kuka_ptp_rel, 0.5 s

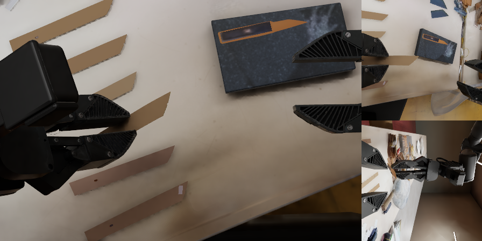R joints -42 -51 92 -77 -60 -48 49, 353 -51 156, 0 100 0, 100 0 0, 40. L joints -80 71 -101 -132 67 44 -12, 310 122 121, 7 -55 -83, -93 -34 15, 16. Camera 302 21 708, 3 7 -100, -1 -100 -7

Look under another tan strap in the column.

R: GRIP(39.6)
L: PTP_REL {A1 4.33, A2 -15.50, A3 2.96, A4 7.82, A5 10.36, A6 20.56, A7 18.94}
L: GRIP(10.6)
